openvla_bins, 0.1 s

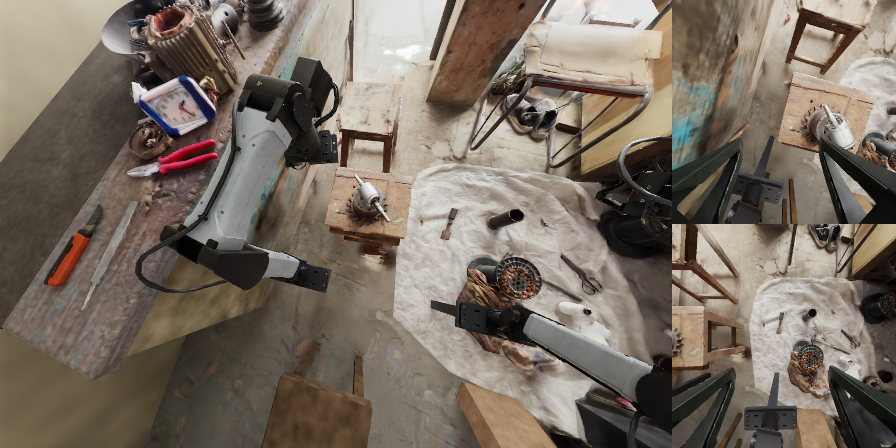R 548 -45 338, 22 -17 96, 97 17 -19, 98. L -56 -176 509, 7 -3 100, 100 -6 -7, 81. Camera 683, -11 -29 -95

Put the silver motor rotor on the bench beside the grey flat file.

128 128 128 128 128 128 255 136 130 132 129 121 121 208
